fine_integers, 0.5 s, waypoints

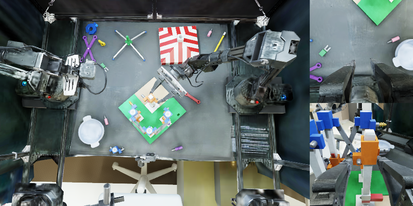R -60 -16 187, -70 72 -2, 72 70 1, 40. L -10 257 216, 0 -34 -94, -100 0 0, 25. Camera -218 -22 935, 18 1 -98, 3 -100 0
-5998,-1649,18669,-6224,-15003,-6305,3977,-954,25675,21571,20375,-20307,3464,2494

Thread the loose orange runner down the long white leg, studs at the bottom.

-6024,-1729,13267,-6295,-15083,-6259,0,-963,25671,21576,20359,-20311,3476,2572
